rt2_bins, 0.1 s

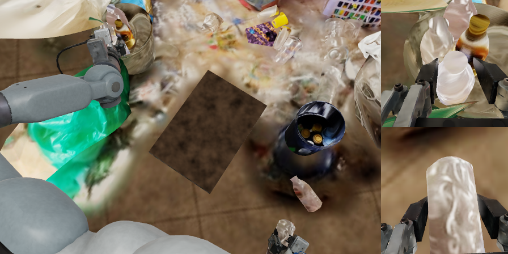R 244 -217 30, 55 9 -83, -1 -99 -11, 55. L 508 553 213, 64 47 -60, 64 -76 9, 41. Camera 113 52 1189, 25 14 -96, 48 -88 0

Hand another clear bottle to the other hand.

0 129 129 129 128 128 128 219 127 126 129 128 128 128 152
